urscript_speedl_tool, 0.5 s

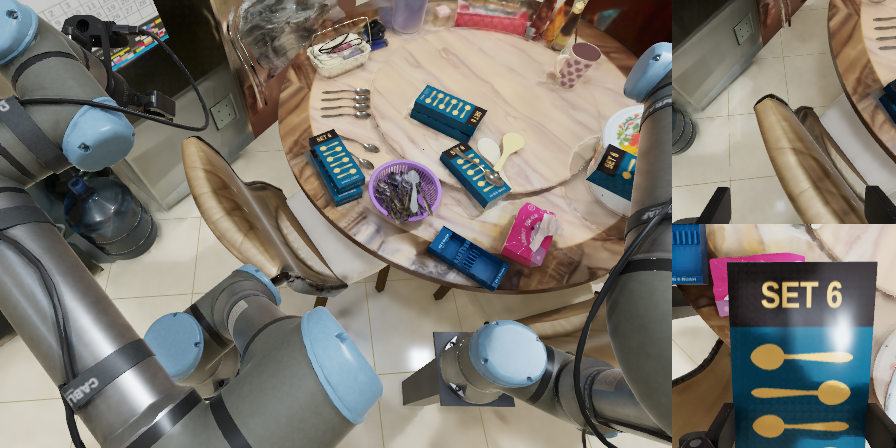R 612 624 429, 0 100 0, 60 0 80, 83. L -350 519 501, 2 88 47, 100 -1 -3, 88. Camera 933, -1 88 47, 100 1 0

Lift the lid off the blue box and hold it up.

speedl(in_tool([0.000, 0.000, 0.000, 0.00, 0.00, 0.00]), a=5) # right
rq_move(15) # right
speedl(in_tool([0.088, 0.012, 0.060, -0.14, -0.13, 0.54]), a=5) # left
rq_move(0) # left
